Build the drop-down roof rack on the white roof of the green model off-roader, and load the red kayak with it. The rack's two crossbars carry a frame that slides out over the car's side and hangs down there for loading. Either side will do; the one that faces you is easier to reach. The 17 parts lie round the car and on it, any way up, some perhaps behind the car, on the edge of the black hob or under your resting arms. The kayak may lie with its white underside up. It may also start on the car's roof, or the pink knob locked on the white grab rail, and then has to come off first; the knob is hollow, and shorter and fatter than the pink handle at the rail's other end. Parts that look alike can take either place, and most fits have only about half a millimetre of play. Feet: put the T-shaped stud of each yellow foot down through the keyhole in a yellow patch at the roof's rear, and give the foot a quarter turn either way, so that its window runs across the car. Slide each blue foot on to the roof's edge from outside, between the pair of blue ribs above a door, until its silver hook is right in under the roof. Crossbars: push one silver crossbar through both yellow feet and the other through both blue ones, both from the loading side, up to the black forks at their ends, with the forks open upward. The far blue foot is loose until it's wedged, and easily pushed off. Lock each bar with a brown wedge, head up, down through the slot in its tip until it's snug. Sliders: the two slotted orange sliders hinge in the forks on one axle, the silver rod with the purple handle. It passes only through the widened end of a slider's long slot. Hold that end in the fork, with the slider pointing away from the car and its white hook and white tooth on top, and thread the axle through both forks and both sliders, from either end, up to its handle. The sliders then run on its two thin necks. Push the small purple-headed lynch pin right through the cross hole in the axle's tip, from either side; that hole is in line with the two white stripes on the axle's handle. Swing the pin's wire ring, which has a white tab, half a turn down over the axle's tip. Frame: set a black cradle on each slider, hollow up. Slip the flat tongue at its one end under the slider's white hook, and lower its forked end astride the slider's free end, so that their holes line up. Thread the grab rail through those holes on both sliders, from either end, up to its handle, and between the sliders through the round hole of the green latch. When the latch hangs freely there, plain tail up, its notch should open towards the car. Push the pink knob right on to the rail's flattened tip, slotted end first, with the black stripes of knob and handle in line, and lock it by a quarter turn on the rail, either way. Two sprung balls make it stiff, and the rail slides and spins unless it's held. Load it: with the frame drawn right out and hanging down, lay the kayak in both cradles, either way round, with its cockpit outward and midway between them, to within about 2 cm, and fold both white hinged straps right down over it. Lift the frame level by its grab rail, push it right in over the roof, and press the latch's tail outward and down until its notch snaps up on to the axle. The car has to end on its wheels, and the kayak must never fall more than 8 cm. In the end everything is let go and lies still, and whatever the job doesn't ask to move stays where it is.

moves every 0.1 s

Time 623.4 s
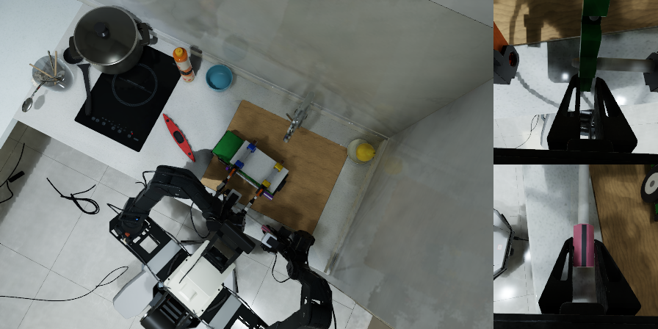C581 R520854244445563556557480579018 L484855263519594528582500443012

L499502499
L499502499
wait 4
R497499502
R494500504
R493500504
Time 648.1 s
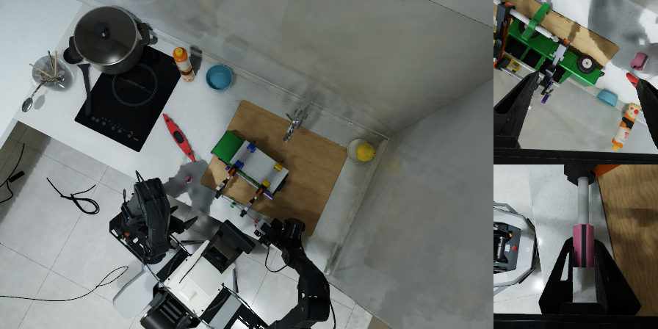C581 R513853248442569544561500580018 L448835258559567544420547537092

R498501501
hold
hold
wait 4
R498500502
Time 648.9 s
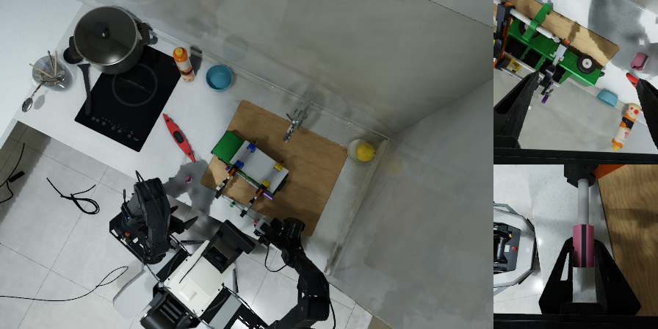C581 R512853248442569544561500580018 L448835258559567544420547537092

R496500503
R494500504
R494500504
R494500505
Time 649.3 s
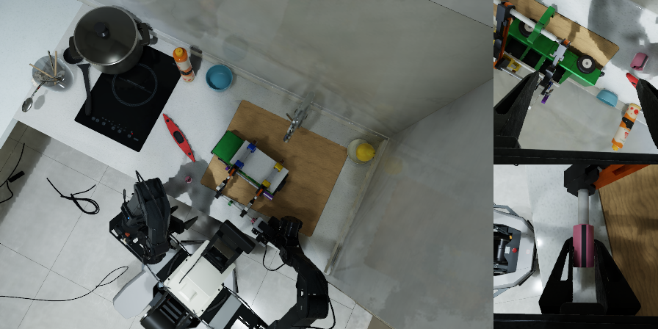C581 R510853250442569544561501580018 L448835258559567544420547537092

R494500505
R497500503
hold
hold
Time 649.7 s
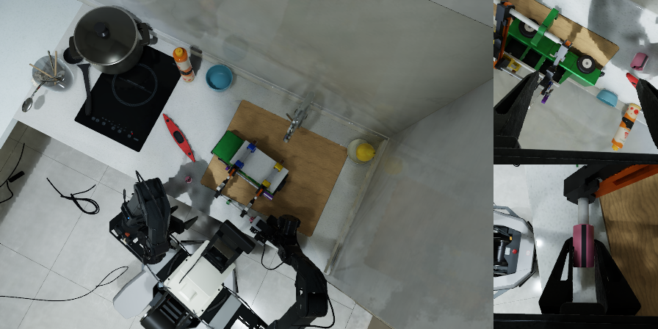C581 R509853251442569543560501580018 L448835258559567544420547537092

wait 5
R498500501
R495501501
R494501503
R493501504500500499490
R495500503
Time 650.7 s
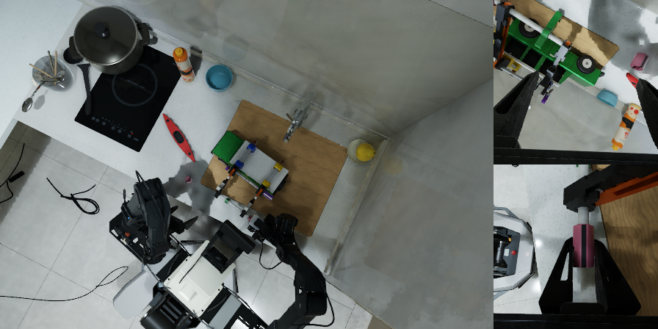C581 R507853252443569544561500580018 L448835258559567544420547537092

R496501503
R495501503
R494501504
R494501505
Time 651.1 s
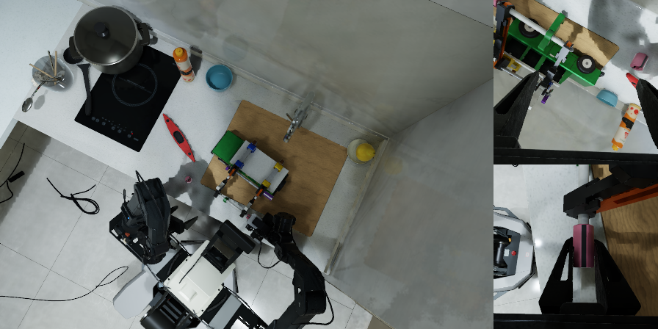C581 R505853253443569544561500580018 L448835258559567544420547537092

R495501504
R498501502
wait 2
R499500501
R497500502
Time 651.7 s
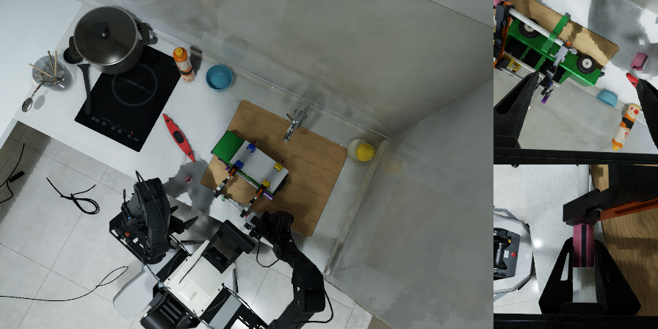C581 R504853254443569544560500580018 L448835258559567544420547537092

R498500501
hold
hold
hold
R502500498 L498507513497497507460
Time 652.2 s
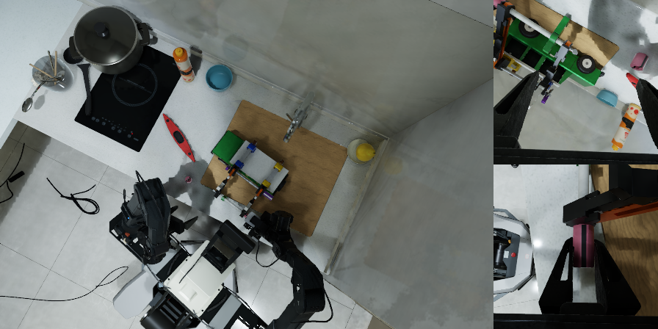C581 R504853254443569544561500580018 L448835258559567544420547537092

R505500496 L496515525495493514460
R503500497 L495517535490486514470
R503500498 L495516536488484513489
R502499499 L495515536488482511500
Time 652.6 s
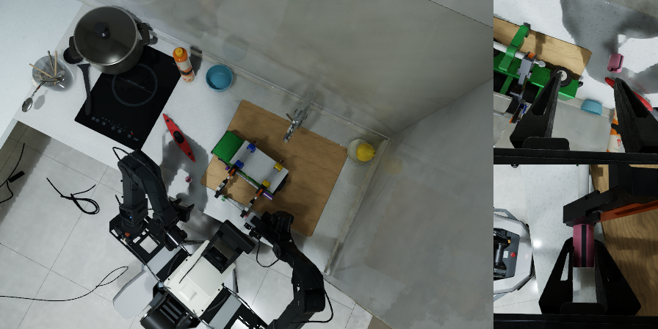C581 R504853254443569544560500580018 L446843268538582543409526531048

R502499499 L496514535491483510500
R502499499 L497507524495488505500
R502499498 L497506521496490505500
L497509519496493508500
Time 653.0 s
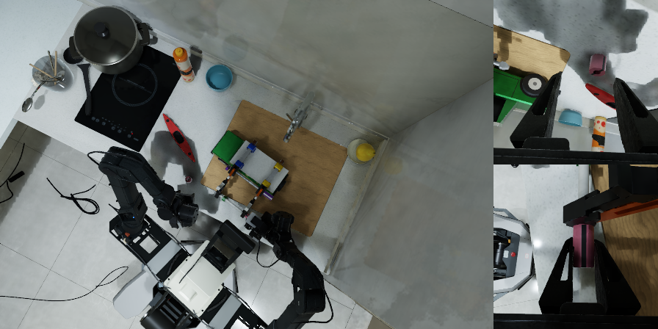C581 R504853254443569544561500580018 L445848278518590539402514515048

L498508521497491507500
L499505515498494505500
L499504512498495504500
L499504510498497504500
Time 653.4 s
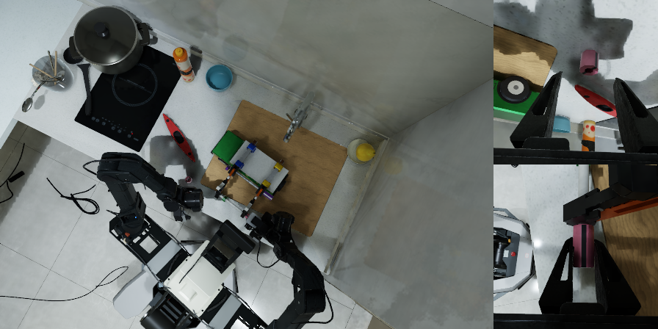C581 R505853254443569544561500580018 L444851284509593536400507507048

L500504509499497504500
L500504508499497504500
L499504507499498504500
L498504507499498504500
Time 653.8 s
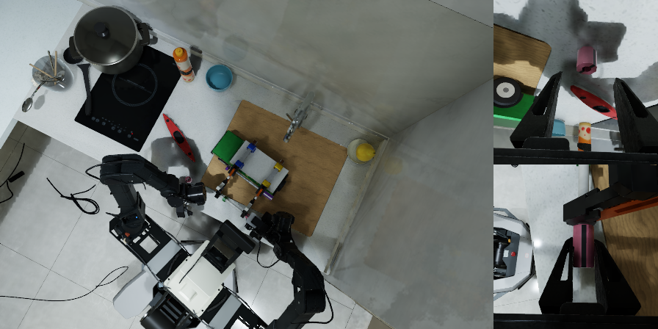C581 R505853254443569544561500580018 L444852286504593535400502504048

L499504507499498504500
L500502505
L500501502
hold
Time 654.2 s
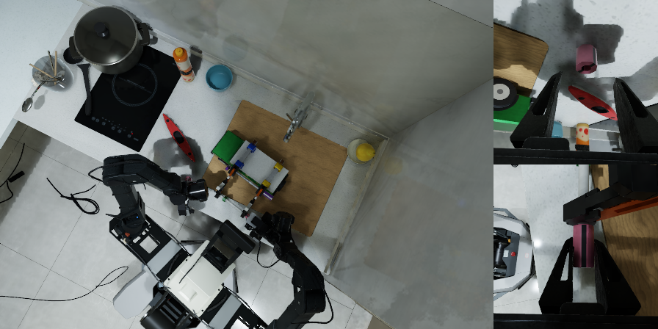C581 R505853254443569544561500580018 L444853288500594535400500502048

hold
L498508503499500500493
L498515506499500501493
L496515507
L497513506
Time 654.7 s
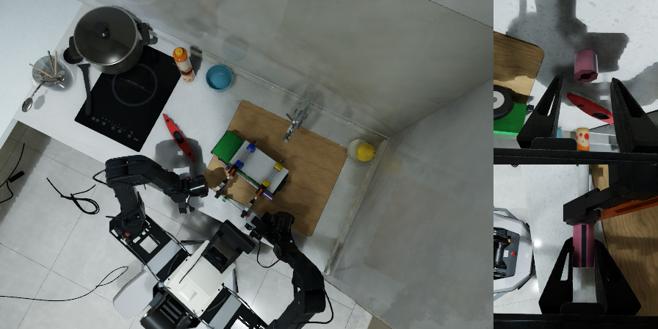C581 R505853254443569544561500580017 L444857290500594534400499502041

L497511504
L498510503
L498509503
L498506502
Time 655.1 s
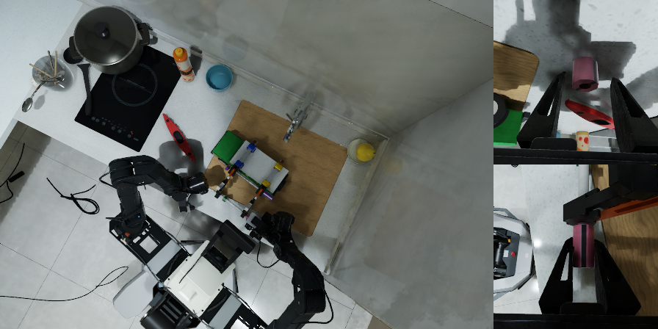C581 R505853254443569544561500580017 L443861291500594534400499502041

L498506502
L499507502
L499506502
L499504501500500500460
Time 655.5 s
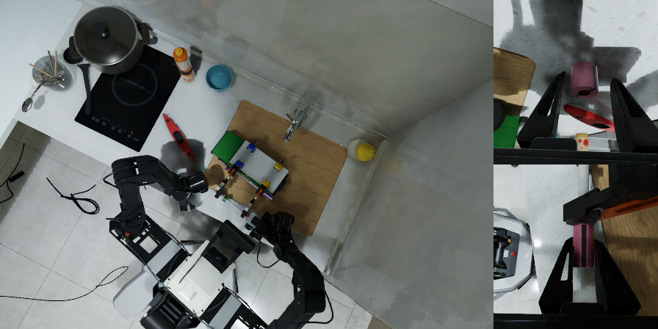C581 R505853254443569544561500580017 L443863292500594534400499502041

L499502500500500500460
L499501500500500500475
L499500500500500501477
L499500500500500501477
L500501500500500500477
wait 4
R499500501503500498490 L500489499499499500490
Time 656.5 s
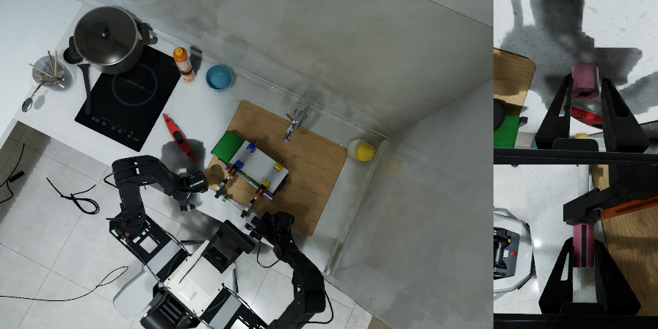C581 R505853254443569544560499580017 L442863292499594534400498502024

R499500501506500496490 L500478498
R500499501508500494490 L506477499493495496490
R500499500510500493490 L510482499487491493490
R500499500511500492490 L509488502487489493490
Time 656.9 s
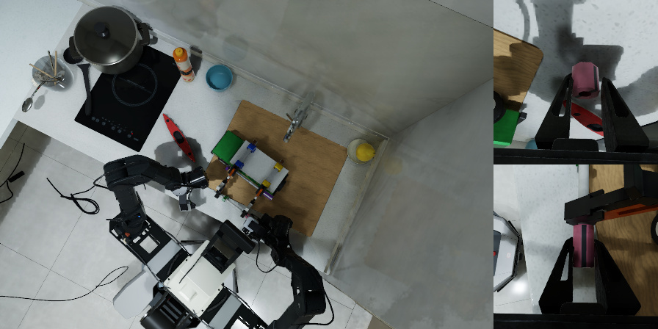C581 R505853254449568552559484579017 L444857290500598520400501495024

R500499500511500492490 L508492502487489494490
R499500499510500493490 L507495501486488495490
R499500499510500493490 L508495502486488495490
R499501499508500494490 L507496502486489496490
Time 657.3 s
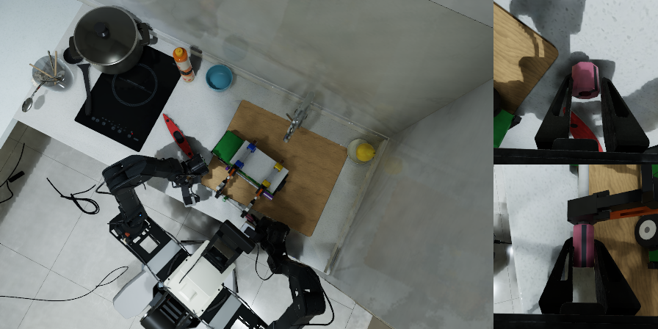C581 R505853254455565561557468576017 L447856289505600501402505481024

R498501499506499495490 L507497501486489496490
R497501499503499498490 L506498501486489496490
R497502499 L506498501486489496490
R497502499 L506499501486490497490
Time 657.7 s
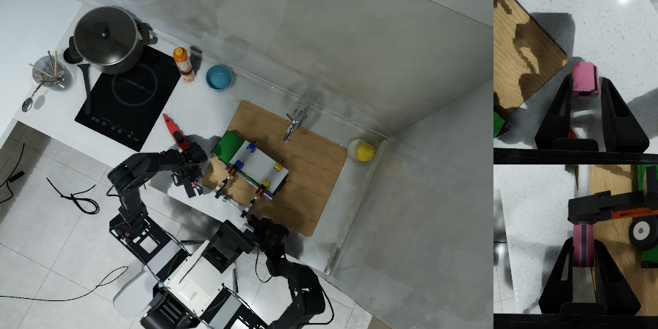C581 R506853254458563565556461574017 L450855288513597479407505464024

R498502499 L506499500485490497490
R498501499 L506499500485490496490
R498501500 L506499500485490496490
R498501500 L506499500485490497490
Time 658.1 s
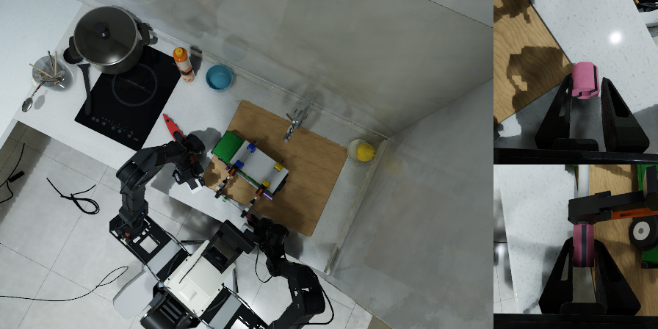C581 R505853254458563565555461574017 L452854288523589460413501451024

R498501499 L506499500486490497490
L506499500485490497490
L506499499485490496490
L506500500485490497490
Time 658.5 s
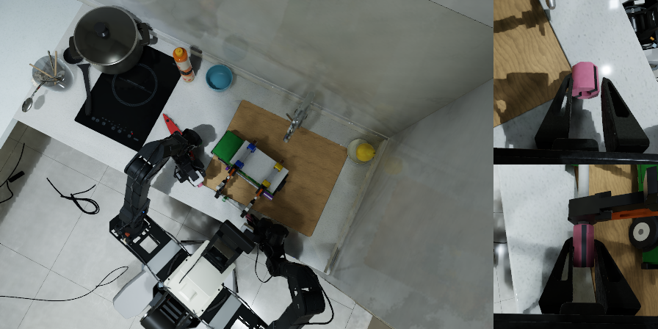C581 R505853254458563565555461573017 L455854287535577446421494439024

L506500500485490497490
L506500500484490496490
L506500499484490496490
L505500499484490497490
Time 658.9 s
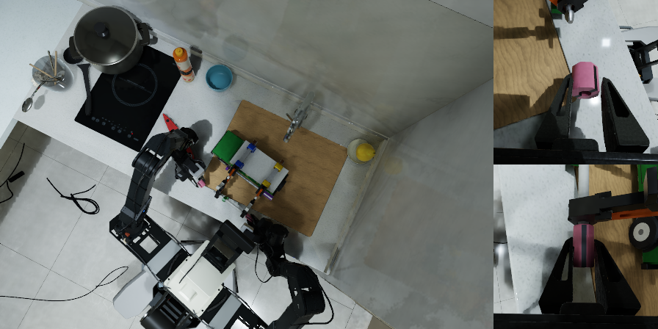C581 R505853254458563565555461574017 L458853286548561437429484431024

L506500499485491497490
L506500499485490497490
L506500499484490497490
L506500498484490497490
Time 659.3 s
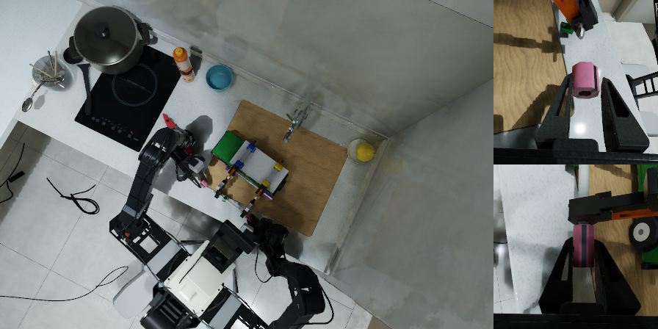C581 R505853254458563565555461574017 L460852286559546433437474427024

L507500497484490497490
L506500496489494498490
L505501495494498499490
L506499495497499499490
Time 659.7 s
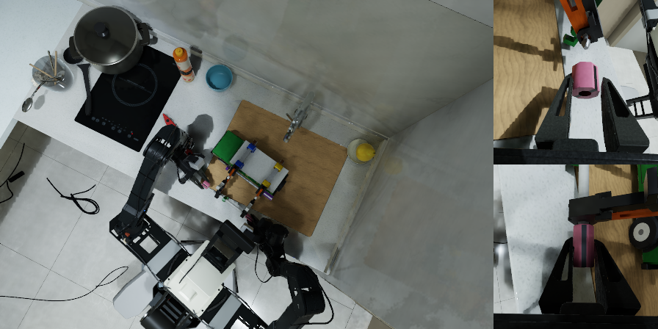C581 R505853254458563565555461574017 L463852285566533433444463426024

L507498495498499499490
L507498495498499499490
L506497496
L504497497
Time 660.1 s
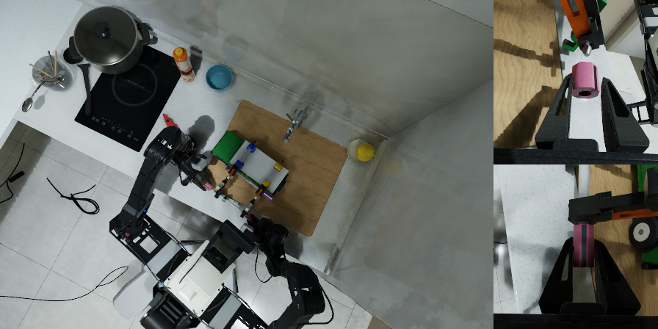C581 R505853254458563565555461574017 L465853283567531433445460427024

L502497499
L501497500
L501497500
L502497500
L501498500
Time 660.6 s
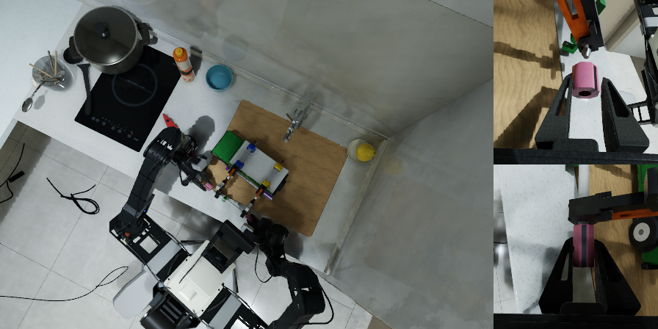C581 R505853254458563565555461574017 L465852283567531433444461426024

hold
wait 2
L503500498
L505500497
L505499495501501499490
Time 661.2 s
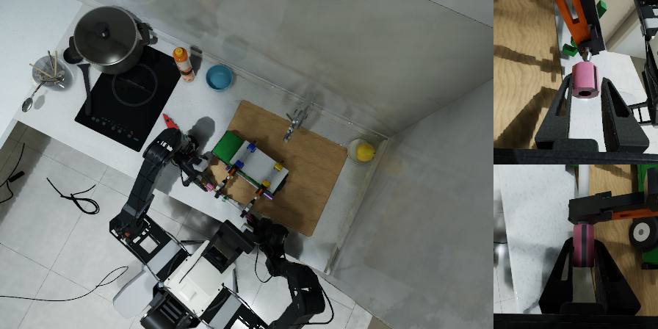C581 R505853254458563565555461574017 L466852282567531433444461426024

L504499495
L504500495
L505500495
L505500495
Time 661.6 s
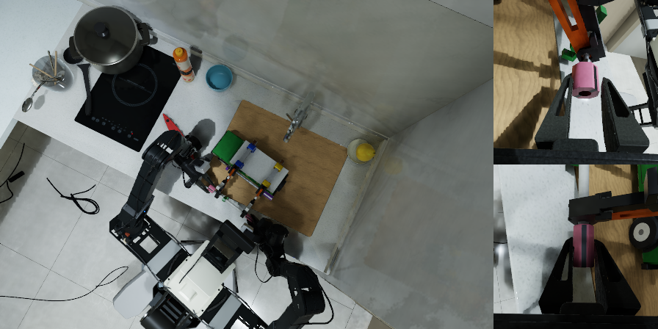C581 R505853254458563565555461574017 L468852281567531433444462426024

L505499495
L503499497
L501500498
hold
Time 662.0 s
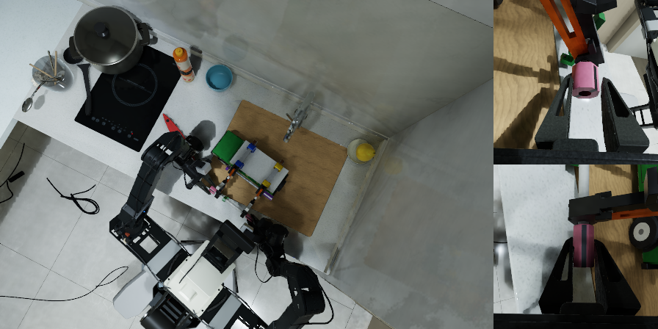C581 R505853254458563565555461573017 L469852280567530433444463426024

hold
hold
hold
L503501498
L505501496
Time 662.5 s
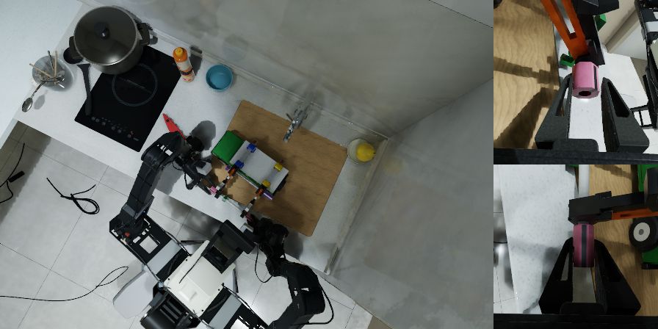C581 R505853254458563565555461574017 L470852279568530433444461426024

L503500497
L503501497
L505501496
L504501496
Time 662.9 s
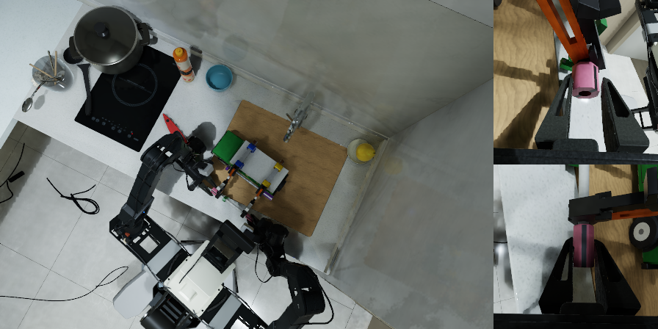C581 R505853254458563565555461574017 L471852278568531433444462426024

L502500498
L502500498
L501500498
L501500498
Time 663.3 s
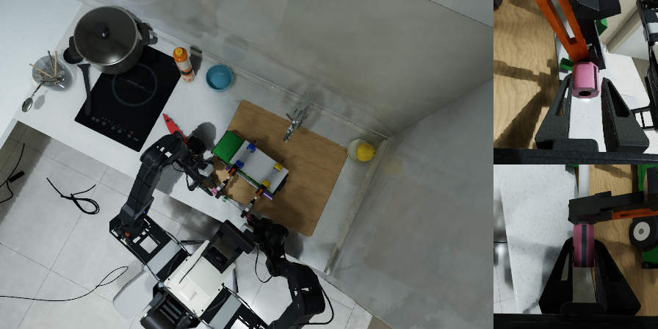C581 R505853254458563565555461574017 L471852278568531433445462426024

L501500498
L501500498
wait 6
R500499501497500502490 L501500498503501497490
R501499501494501505490 L501500499506501495490
R501499501491501508490 L501500498510501492490
R501499501489501509490 L501500498513501490490
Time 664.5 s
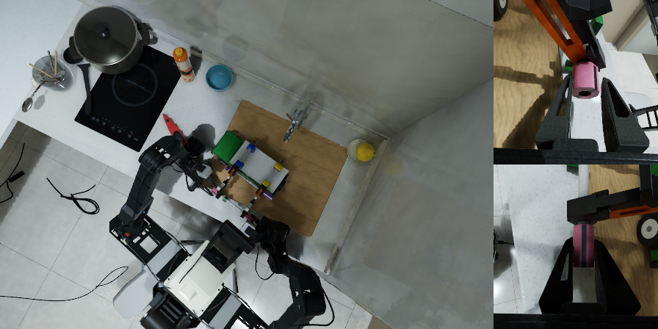C581 R505853254455565561558470576017 L472852278570532435442471424024

R500500501487500509490 L501500499513500490490
R500501502487500510490 L500500499513500490490
R500501502488500509490 L500500498513501490490
R500501501488500509490 L500500498513500491490
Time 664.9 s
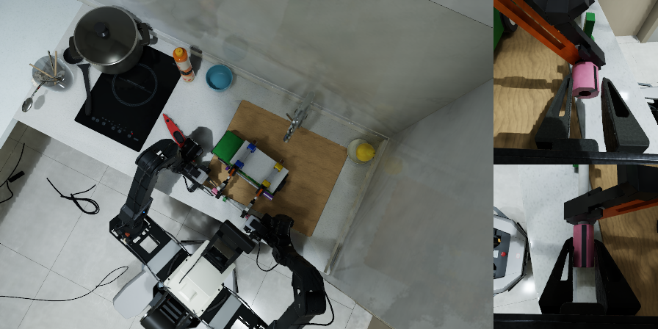C581 R505853253445569547561496579017 L472852278575533442440497420024

R500501502488500509490 L500500498513500490490
R500502502488500509490 L500501498513501490490
R500502502488501509490 L500501498512501491490
R501502502487501509490 L500501498512500491490
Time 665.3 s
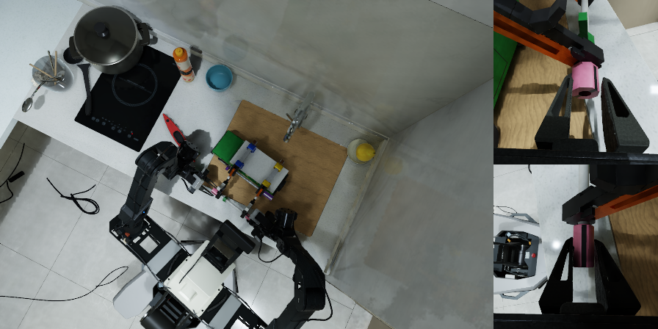C581 R505853253436568536561515578017 L472852279579533448441517421024

R501502502487500509490 L500501498512500490490
R501502502488500509490 L499502498511501490490
R501503503491501507490 L499502498509501493490
R501503503493501505490 L499502498507500495490
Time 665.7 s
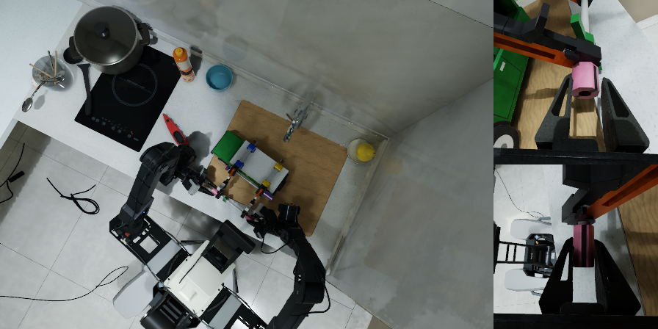C581 R504853252427564524557537573017 L472852279583531454445540427024

R501502503496501503490 L500502498503500497490
R502503503 L500502497
R502503503 L499502497
R501502503 L499502498
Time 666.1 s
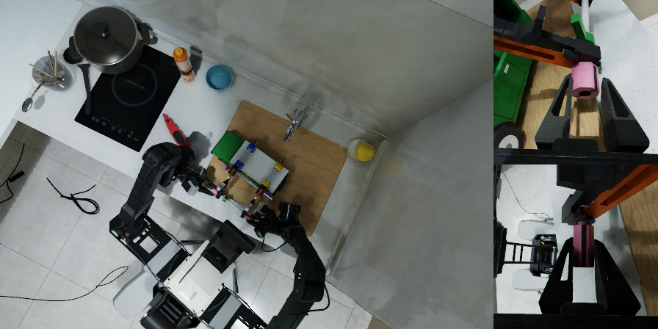C581 R504853252426563522556540572017 L472852279584530455446543427024

R501502503 L500502498
R501502503 L500502498
R502502504 L499502498
R501502504 L499502498
R501502504 L500501498
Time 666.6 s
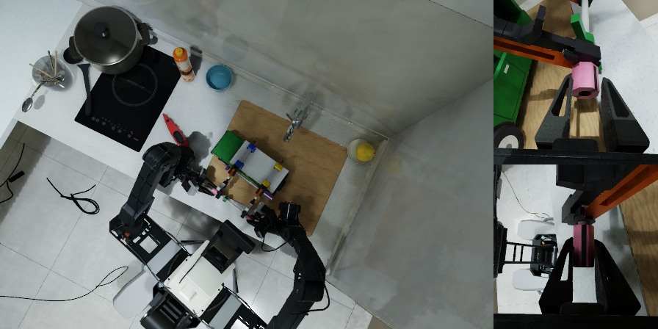C581 R504853252426563522556541572017 L472852279584530455446543428024

R501503503 L500501498
R501502503 L499501498
R501502503 L500501498
R501502504 L500501498
R501501502 L500501498
R500500500500500500490 L499501498
R500500500500500500514 L499501498
R500500500500500500514 L500501498
R501501500500500500511 L500502498
R505502501 L499502501
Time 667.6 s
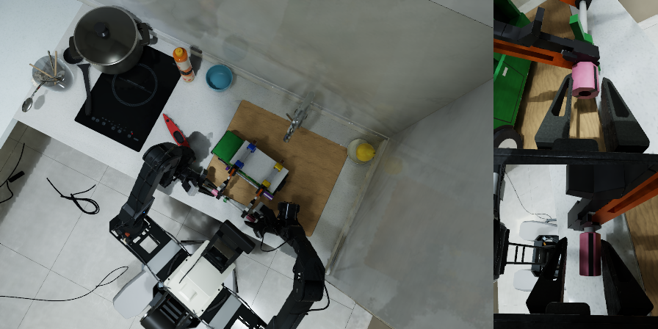C581 R503852252425562522555541572030 L472852278584529454446543428024

R505502501 L499502501
R505502500 L499502501
R504501500
R503501500
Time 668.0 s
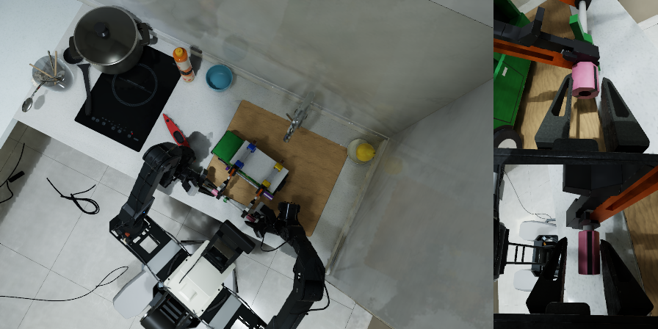C581 R503853252425563522555542572030 L472852278584529454445543428024

R502500501
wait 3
L497500502
L496499504501500499490
L496499504
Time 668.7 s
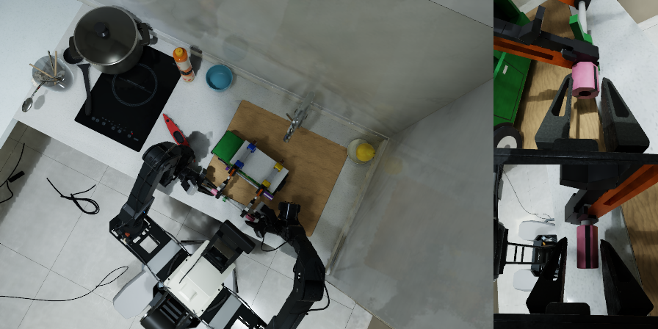C581 R504853252425563522556541572030 L472852279584528453445542428024

L498500503
hold
hold
hold
R508493498 L500500500500500500490
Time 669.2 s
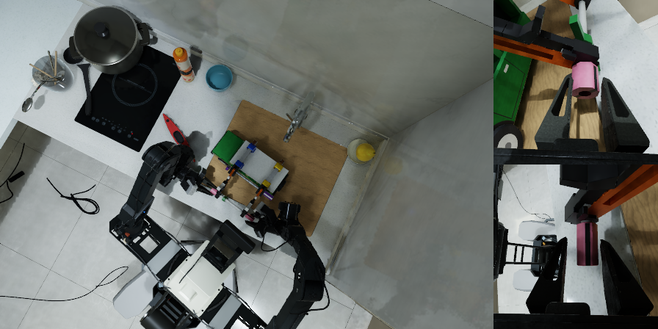C581 R504853253425563522556541572030 L471852279584528453446543428024

R517485496501500500500
R525478493502504499500 L500500499500500499514
R528474491502508498500 L500500499500500499513
R523476490501507498500 L500500499500500500510
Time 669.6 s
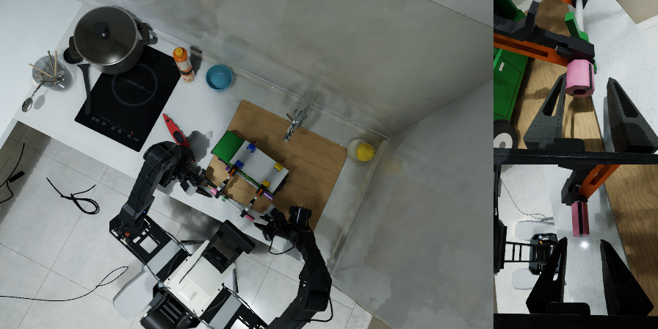C581 R513846250429565527561539569030 L471853278584529453445541427035

R520480490501511496500 L493494507
R519482489502516495500 L484490513
R518482487503516495500 L483479520501498498522
R516483488503514495500 L488469523500495499522
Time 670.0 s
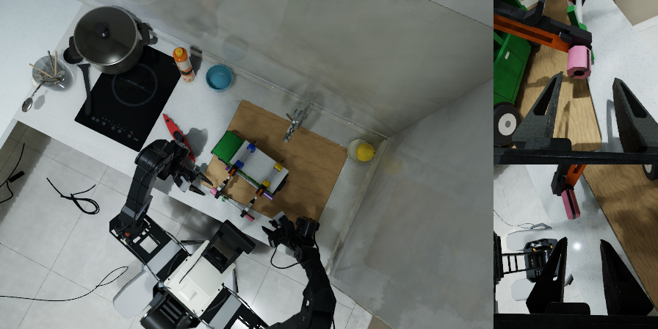C581 R520841247438568539575535557030 L465851281583528453445539426046

R512486491502511496500 L492467522502495498511
R512486490502512495500 L499466521501491499500
R514485489502515494500 L505465523497485501500
R509487491503510497500 L504474513503491498500
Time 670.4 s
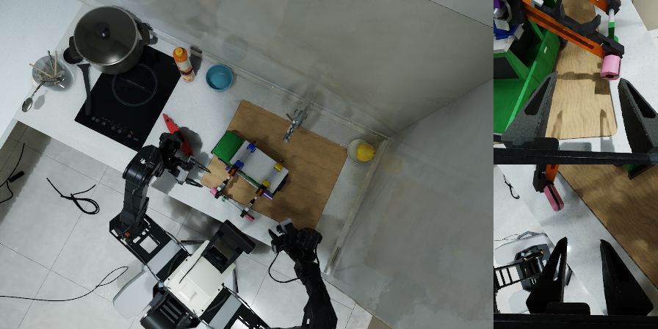C581 R527836243454572552588527540030 L464839291589528464456532416057

R509486491503510497500 L502478511501490499500
R514486489502515495500 L503479515497485500500
R516483486503517494500 L502481516499484500500
R516480487504517494500 L500484515497484500500
